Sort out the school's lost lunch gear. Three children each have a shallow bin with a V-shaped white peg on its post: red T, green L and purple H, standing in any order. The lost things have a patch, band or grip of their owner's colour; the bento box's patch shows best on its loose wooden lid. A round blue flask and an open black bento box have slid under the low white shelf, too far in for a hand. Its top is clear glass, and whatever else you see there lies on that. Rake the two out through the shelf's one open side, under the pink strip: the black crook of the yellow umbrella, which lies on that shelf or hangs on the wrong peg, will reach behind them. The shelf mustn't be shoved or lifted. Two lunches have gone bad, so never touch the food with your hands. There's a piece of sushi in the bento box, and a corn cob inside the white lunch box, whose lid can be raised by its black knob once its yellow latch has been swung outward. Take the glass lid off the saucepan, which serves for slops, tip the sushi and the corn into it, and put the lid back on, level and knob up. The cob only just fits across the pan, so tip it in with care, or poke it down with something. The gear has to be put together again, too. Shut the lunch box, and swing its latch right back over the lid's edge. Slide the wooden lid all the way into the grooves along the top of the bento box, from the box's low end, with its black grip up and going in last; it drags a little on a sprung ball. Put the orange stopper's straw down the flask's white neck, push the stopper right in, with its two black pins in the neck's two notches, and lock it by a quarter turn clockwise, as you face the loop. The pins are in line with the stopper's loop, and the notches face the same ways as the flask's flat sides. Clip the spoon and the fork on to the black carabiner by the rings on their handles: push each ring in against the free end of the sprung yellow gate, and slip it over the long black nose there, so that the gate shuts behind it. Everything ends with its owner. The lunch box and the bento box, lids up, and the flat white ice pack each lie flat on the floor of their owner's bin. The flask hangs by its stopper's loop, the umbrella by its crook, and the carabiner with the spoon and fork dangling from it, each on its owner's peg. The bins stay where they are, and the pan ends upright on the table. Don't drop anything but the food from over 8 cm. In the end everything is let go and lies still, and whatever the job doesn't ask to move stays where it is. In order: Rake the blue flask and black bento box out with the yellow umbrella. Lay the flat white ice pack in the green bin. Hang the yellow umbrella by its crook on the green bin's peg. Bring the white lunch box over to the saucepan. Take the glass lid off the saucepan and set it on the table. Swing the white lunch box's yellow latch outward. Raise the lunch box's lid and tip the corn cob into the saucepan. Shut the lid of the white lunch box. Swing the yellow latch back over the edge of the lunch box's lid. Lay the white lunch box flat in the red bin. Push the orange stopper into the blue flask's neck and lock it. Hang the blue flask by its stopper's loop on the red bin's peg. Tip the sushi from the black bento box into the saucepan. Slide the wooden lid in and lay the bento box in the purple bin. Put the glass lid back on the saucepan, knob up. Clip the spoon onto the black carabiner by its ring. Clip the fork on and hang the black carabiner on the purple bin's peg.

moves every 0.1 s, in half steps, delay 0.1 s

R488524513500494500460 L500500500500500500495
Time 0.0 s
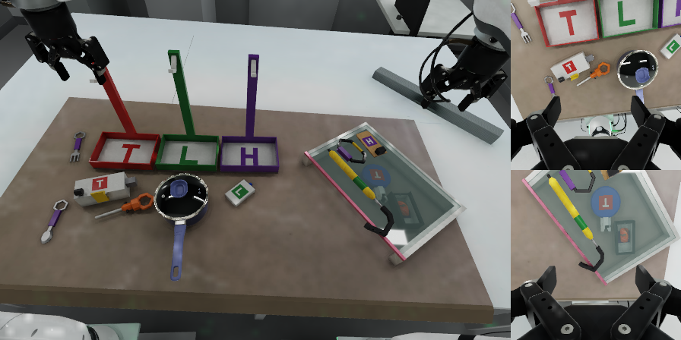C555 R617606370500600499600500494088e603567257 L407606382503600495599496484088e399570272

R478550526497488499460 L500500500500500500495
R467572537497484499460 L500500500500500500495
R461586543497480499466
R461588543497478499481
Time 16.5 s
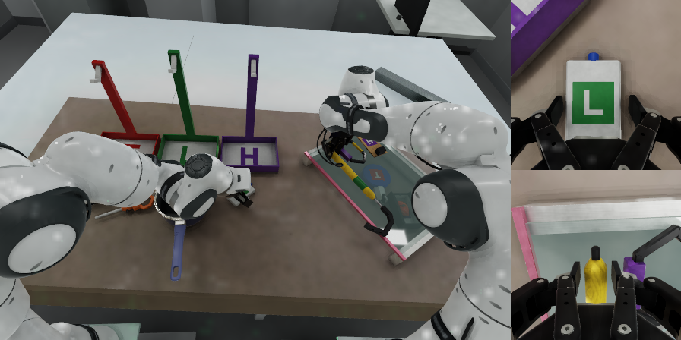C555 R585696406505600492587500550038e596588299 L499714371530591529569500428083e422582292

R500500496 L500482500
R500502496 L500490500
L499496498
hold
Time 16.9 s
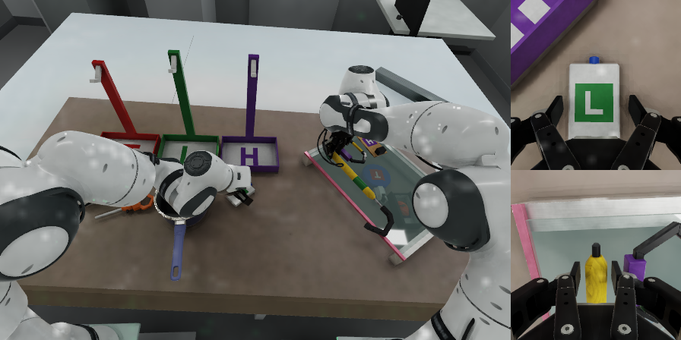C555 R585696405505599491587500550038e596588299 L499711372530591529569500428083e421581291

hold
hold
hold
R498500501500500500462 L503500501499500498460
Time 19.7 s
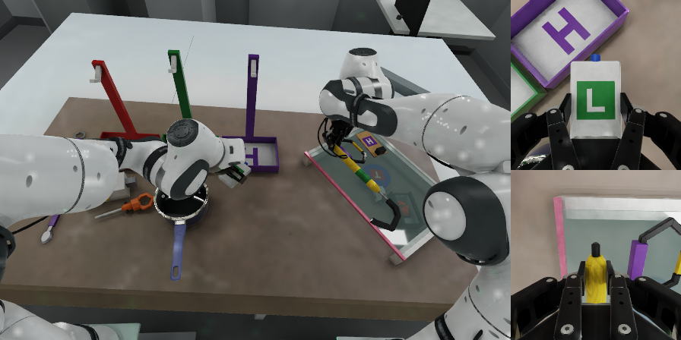C555 R580681401506599491582500557025e595583293 L493683375529590532574500433062e411572274

R451504453500462500490 L429436511498474501490
R448502452502460499490 L421438512498468501490
R451502453503460501490 L413442515498464501490
R445502449503456501490 L409454515499464503490
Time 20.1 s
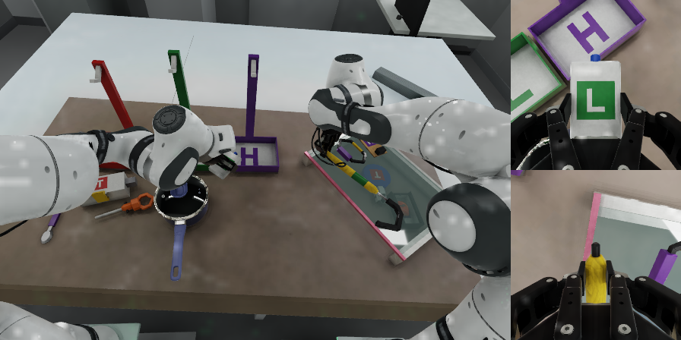C555 R571683395508599491572501570025e593581290 L484676379526590535581499441062e408570269

R441504444503454501490 L405464516499464503490
R454502454503462501490 L423476512500470504490
R449502454503460501490 L417484514500468504490
R447502452503456501490 L412490516500466504490
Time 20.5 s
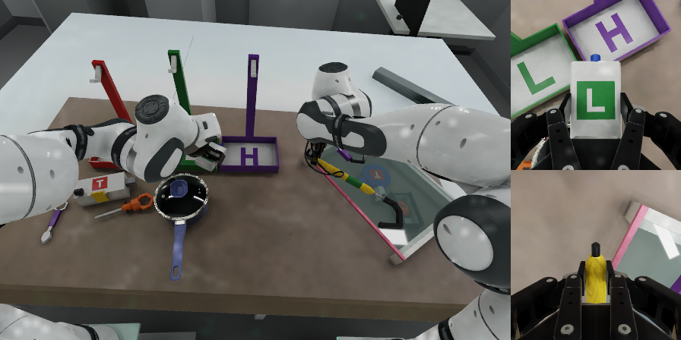C555 R561683387510599492557501582025e592578285 L473671382521590537589498454062e406569265

R457502461503462501490 L422490514500470504490
R456502460503464501490 L414498517500468506490
R457502461503464503490 L410506519500466506490
R454500460503462503490 L404512519500464506490
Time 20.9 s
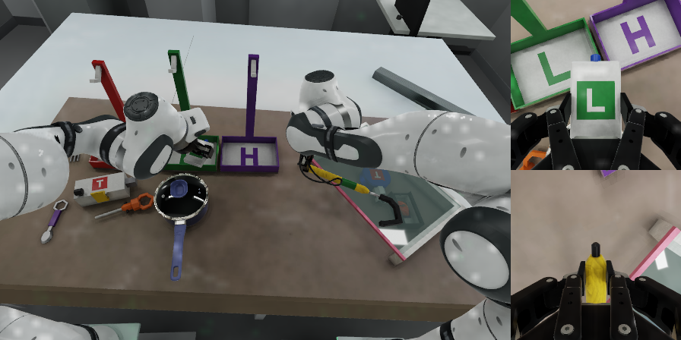C555 R553684380511599494542501591025e590576281 L463672386516591539594498466062e405569265

R448502456503458503490 L405528521501464504490
R442500452503454501490 L409540521501466504490
R449500460503460501490 L430540519503472503490
R446500457503458501490 L444548520503476501490
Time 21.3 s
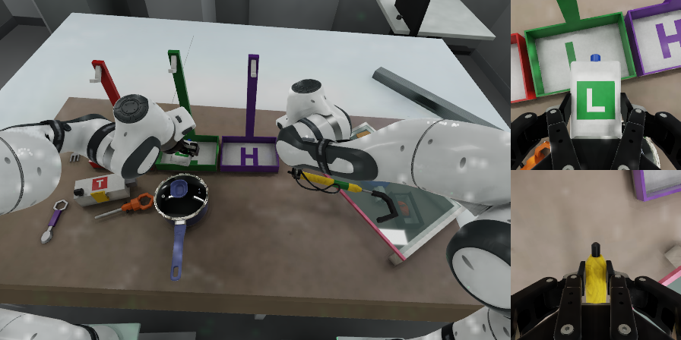C555 R544685373512599496524501597025e589574277 L449677389508591540598499481062e404569266

R443500454503456503490 L453556523503478501490
R454500465503462503490 L465548520503482501490
R449500460503460503490 L466552529503482501490
R444500458503458501490 L465554536503482501490
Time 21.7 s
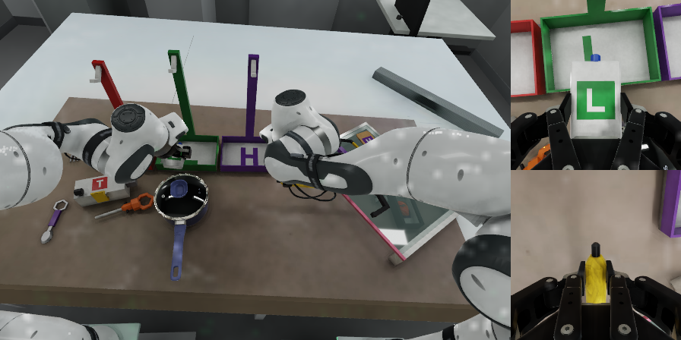C555 R535686366512599498505501600025e587573274 L442684390504591541600500490062e404570270

R454498467503464501490 L468544534503484501490
R448500461503462501490 L473538552502488499490
R442500458503458503490 L480530568502490499490
R452498467503462503490 L487520570503490501490
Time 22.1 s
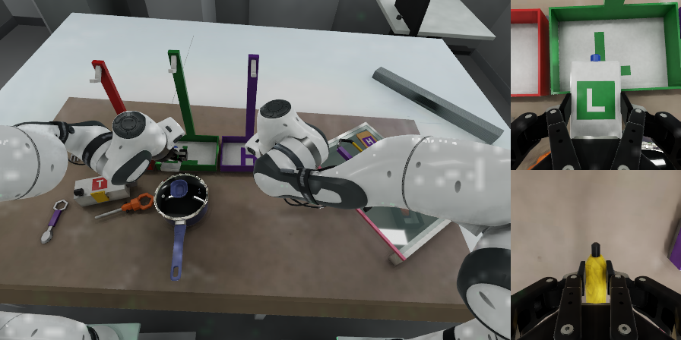C555 R527686359513599500487502599025e586573272 L438691393502591541600500496062e403571276

R447498463503460503490 L494514582503492501490
R443498460503458503490 L500510591503494501490
R452498467503464503490 L500506582
R447498463503460503490 L498510576
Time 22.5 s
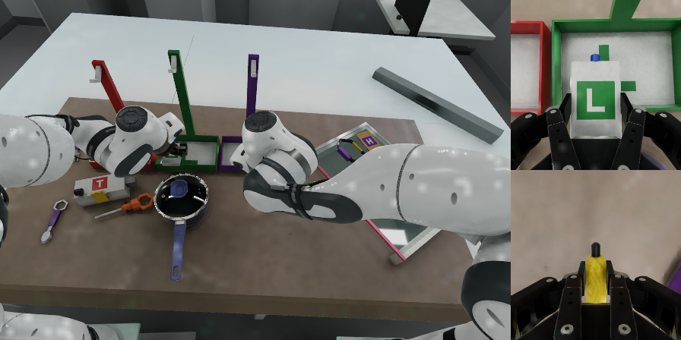C555 R518687352512599502469502595025e585572270 L437693401502591542600499498062e403574283

R441498461503458501490 L496516566
R451496468503462501490 L494516554
R443498465503460503490 L494526543
R438500463501458504490 L494536535
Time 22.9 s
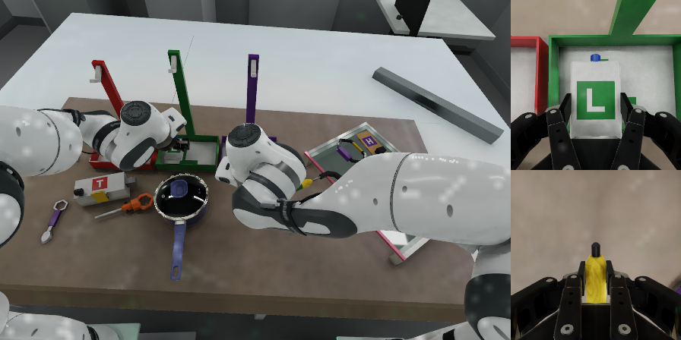C555 R509688345512599505452502588025e583572268 L437695407502591542600498498062e403576289

R449500471501464504490 L496532527
R449506471501466502490 L500538526
R449510475501466502490 L501542525
R462510485501474504490 L503532525
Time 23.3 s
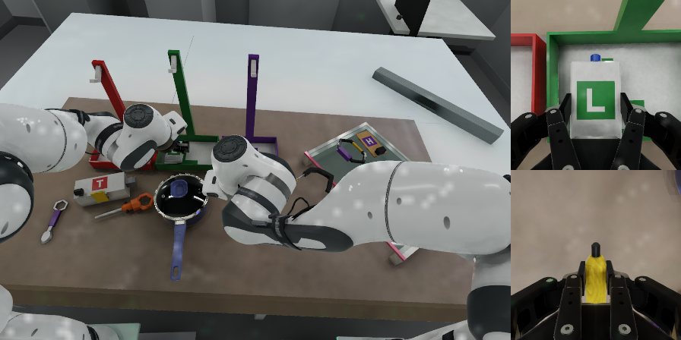C555 R502688338511599507438501578025e582572267 L436700408501591541600499498062e403578293

R467526494500480504490 L505528524
R475538503500486504490 L505522524
R480542508499488503490 L505518524
R482544509499490503490 L505514524
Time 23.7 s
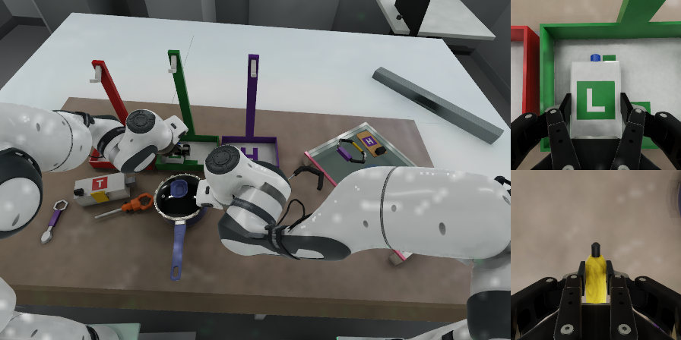C555 R499690335510599509432501573025e581572267 L436705408501591541600499498062e404580296

R482540509498494505490 L505512524
R485534510500496504490 L505508524
R487530512 L505508524
R488526513 L504506522
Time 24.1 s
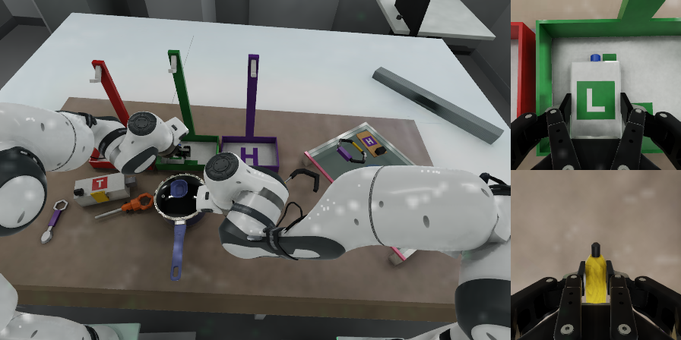C555 R498695334510599508430501571025e579574270 L436707408501591541600499498062e404581297

R488520513 L503504523
R488520513 L503506523
R488522513 L503506523
R488518513 L504504522
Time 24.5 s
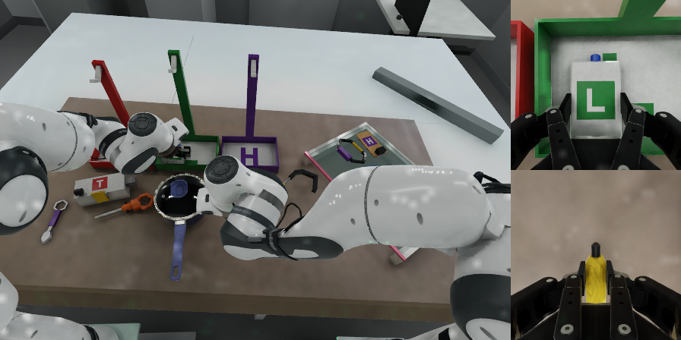C555 R498697334510599509429501570025e579574271 L436708408501591541600499498062e404581297

R488516513 L504504522
R488512513 L504502522
R489508515 L504502522
R491508514 L504500522
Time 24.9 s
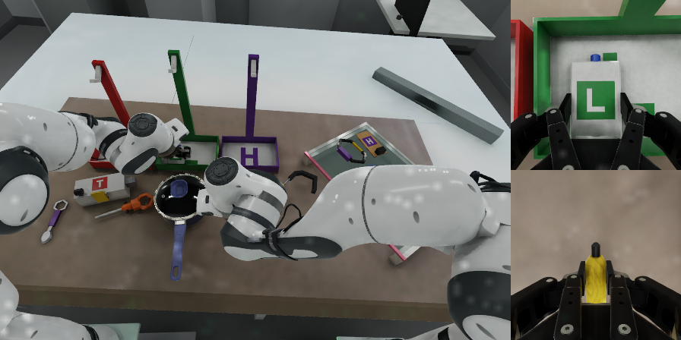C555 R498698334510599508429501570025e579574272 L436708408501591541600500498062e404581298

R491508514 L504502520
R492508512 L503502514
R492506507 L501502508
R493502505
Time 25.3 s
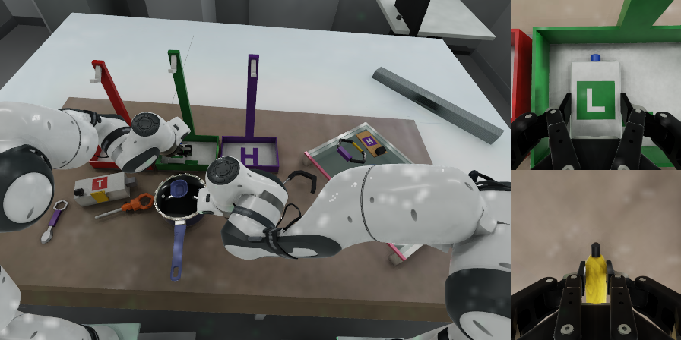C555 R498699335509599509429500571025e578575272 L437708411501591542600500499062e405582299

R493498503
R494496502 L496498495
R495496504 L498498494
L498498494
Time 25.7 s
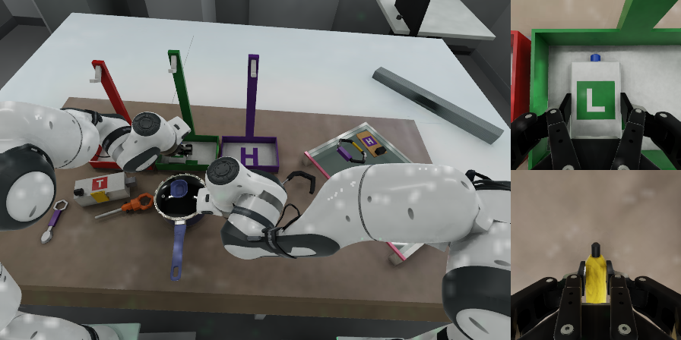C555 R497699336508599509429500571025e578575273 L437708412500591542600500500062e405583300

L498498494
L498498494
L498498494
L498498494
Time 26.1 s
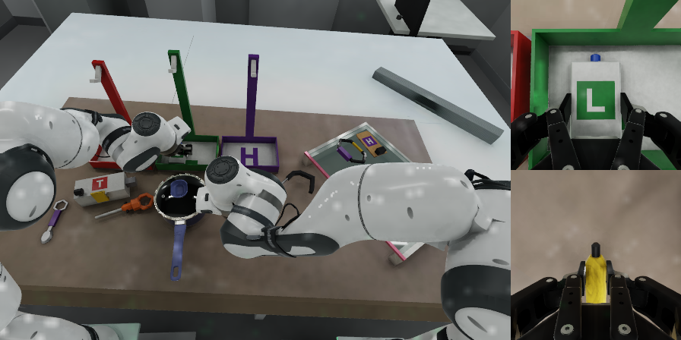C555 R496699336508599509429499571025e578575273 L437708412500591542600500500062e405583300

R504498499 L498498494
L498498494
L498498494
L498498494
L499498496
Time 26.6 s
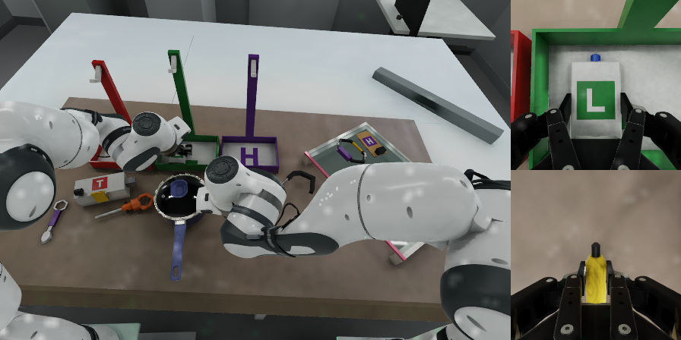C555 R497699336509599509429500571025e578575273 L437708412500591542600500500062e405583300

L500498496
L500498496
L500498496
L500498496500500500514
L500498496500500500514
L501498497500500500514
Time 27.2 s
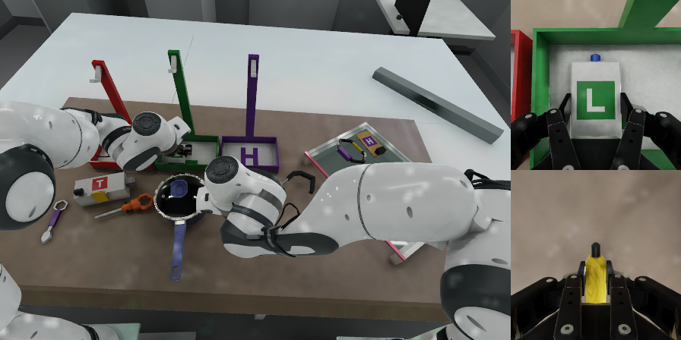C555 R497699336509599509429500571025e578575273 L436708411500591542600500500064e405583300

L501498497500500500510
hold
hold
hold
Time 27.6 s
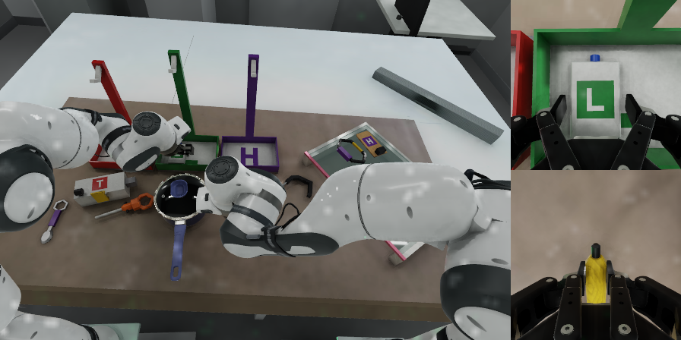C555 R497699336509599509429500571025e578575273 L437708411500591542600500500076e405582299

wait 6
R513524510 L499480492
R526548522501498497490 L500460483
R535568529 L500444474
R540570536 L498426462
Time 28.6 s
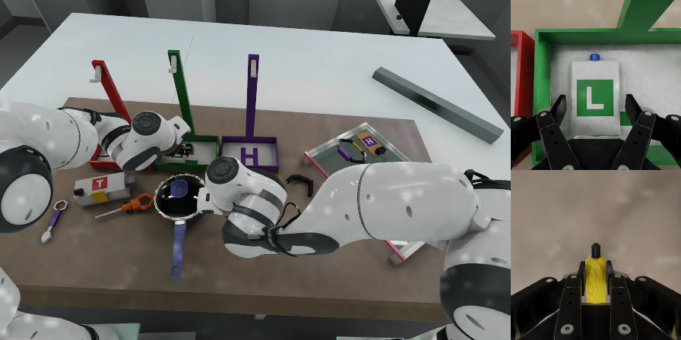C555 R498701337510599509429501570025e578576274 L437706411499591542600501500076e405581297

R540564536 L496414452
R527546526 L492434458
R540528531 L490450454
R556512538 L491466450
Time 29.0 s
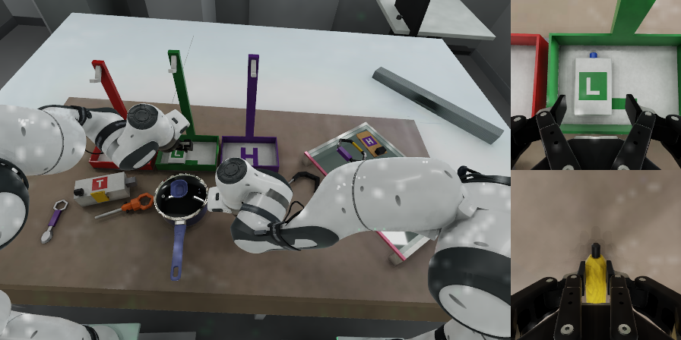C555 R504707342512599509429502571025e578577277 L438695406499590543600501501076e404576288

R572504546 L492474447
R568500540 L493480455
R573498537 L494478442
R576498534 L494478425
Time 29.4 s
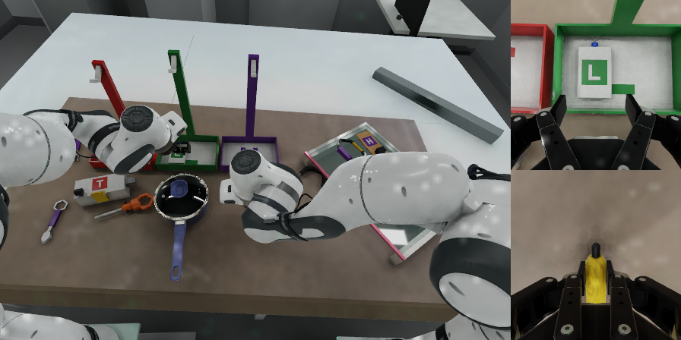C555 R513707349512599509429502571025e580577278 L437691399499590543600501502076e403573281

R578500533 L493478412
R584500537 L493476406
R587502539500500506490 L491472407
R573502531499500507490 L492474421
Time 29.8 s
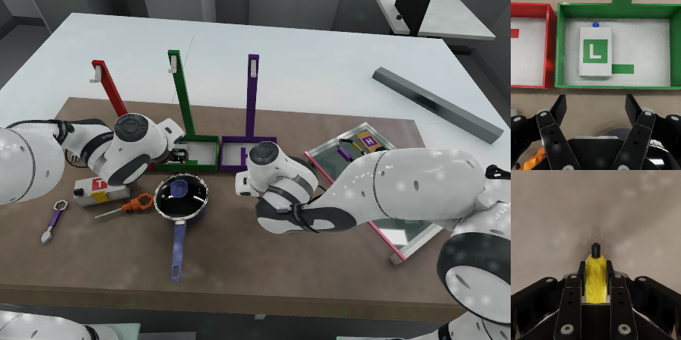C555 R524707356513599510429502570025e584576278 L437689389499591542600501502076e403570271

R572504529499500507490 L488466434497506499500
R574502529499498507490 L486460443495506498500
R560502521499498507490 L486462460495506498500
R565502523499498507490 L483458473496508500500
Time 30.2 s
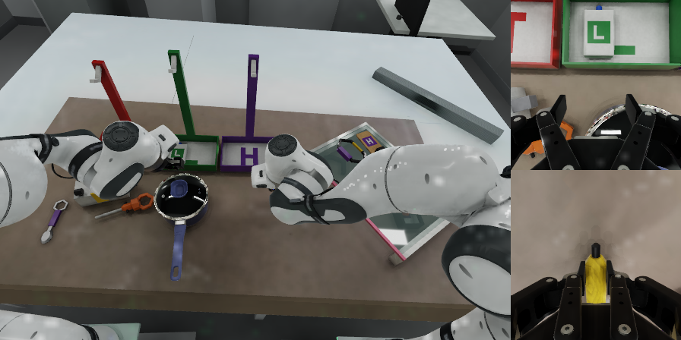C555 R535707363513599511428502569025e587575278 L435686379499591541600501502076e402568260

R571502526497500508490 L482458481493508499500
R559502517497500508490 L487468488495508498500
R565502522499500507490 L478452494490508497500
R569504526499498509490 L470434499487510499500
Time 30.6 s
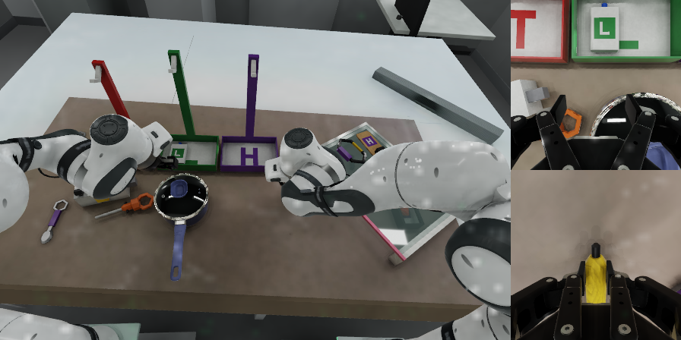C555 R545707368513599510428503569025e589575279 L432681376498593538600501501076e400568253

R558504520499498509490 L474434504488510498500
R558504520499500509490 L471420509488510496500
R556504521499500507490 L470416512486512497500
R556504523499500507490 L466410512483512496500
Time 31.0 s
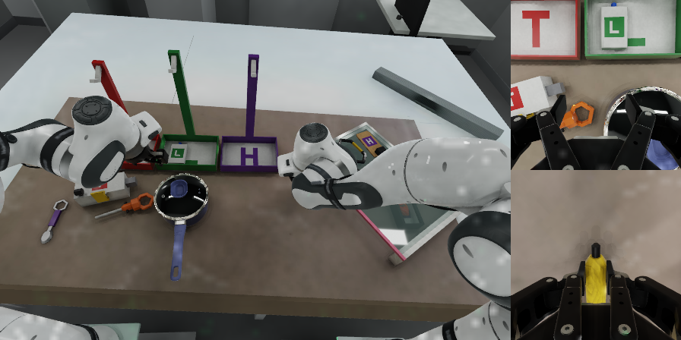C555 R555707373513599510427502568025e592575280 L425673375498595532600503499076e397568248

R555504513499500509490 L465404514483514496500
R553502503499500509490 L465402514483514494500
R548504491499500509490 L467404513481514495500
R546504481500500506490 L467406515481514495500
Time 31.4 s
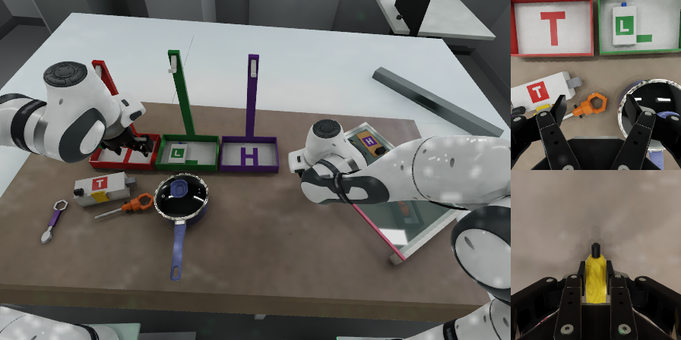C555 R563707376512599510426503568025e594575280 L417660375497597523600504496076e395568246

R544502476500502506490 L470406516483514494500
R543502472501502508490 L471408520483514494500
R544500476501502508490 L470408523483516494500
R548500481501500508490 L469410525480516493500
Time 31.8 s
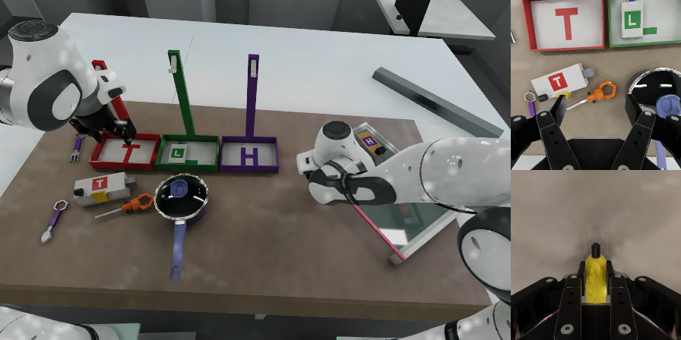C555 R570707375512599509426503568025e595574278 L409647373497599514600504494076e394568246

R547500483500500506490 L473420530482514492500
R536500473500510506490 L475428536483514494500
R525500460503518507490 L477434539483514494500
R519500451503524507490 L486448540484514493500
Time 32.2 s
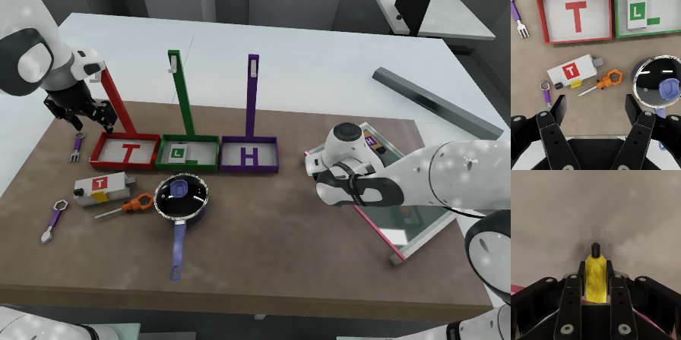C555 R576707373512599509427503568025e596573276 L402634372497600506599504490076e393568248

R522500446503528507490 L492460540489512494500
R500498451503520507490 L502478538493510492500
R475498460503510507490 L510492535496510491500
R461498483503512507490 L514498531496510491500
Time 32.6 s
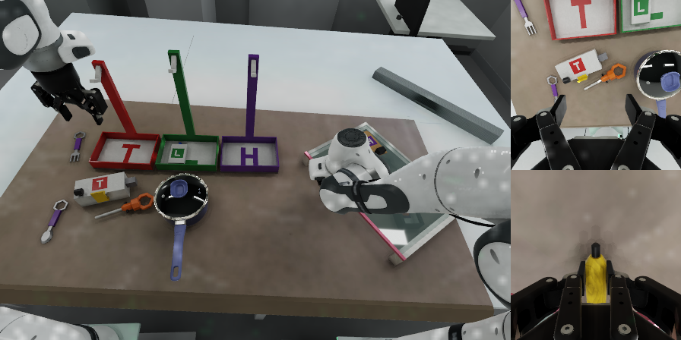C555 R578708367513599508433503574025e596572273 L399628373496600501599504489076e394568253

R451498502503518507490 L514500529499510492500
R453500517502524506490 L513498527499510492500
R455500529500526506490 L513498527499510492500
R458504534500526504490 L510498524500508494500
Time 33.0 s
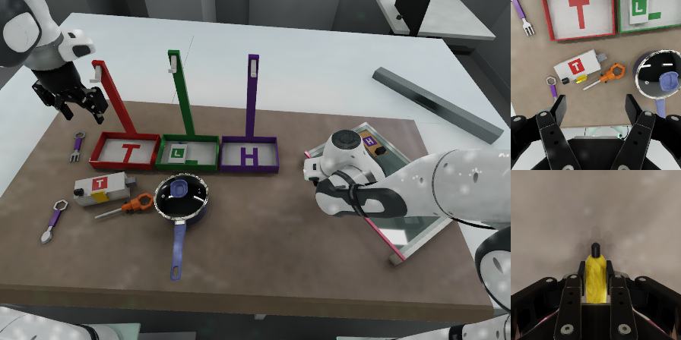C555 R573706367513599509438501578025e595571272 L400628374498600501599502488076e394568255

R458512536498524505490 L506500519499506496500
R456516535498524505490 L504500511
R456520535497524503490 L503500503
R454520540497528503490 L503498497
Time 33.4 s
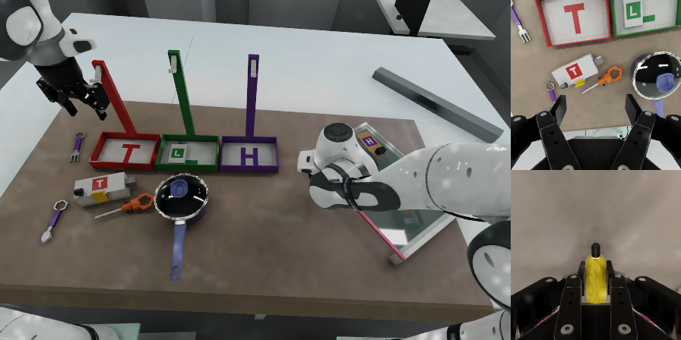C555 R568705370513599508447500585025e594572274 L400628378500600500599500485076e395568258

R452518547497532503490 L501498493
R455518555499532503490 L501498493
R458518558499532503490 L500498494
R461520559498530501490 L500498494
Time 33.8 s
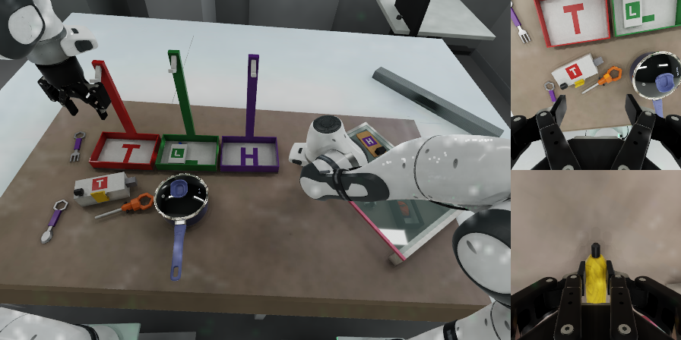C555 R562705375513599506459500591025e593575280 L401628378500600500599500484076e395568259

R463520558498530501490 L500498494
R465522557498530501490 L500498494
R465522557498530501490 L500498494
R464522555498530501490 L500498494
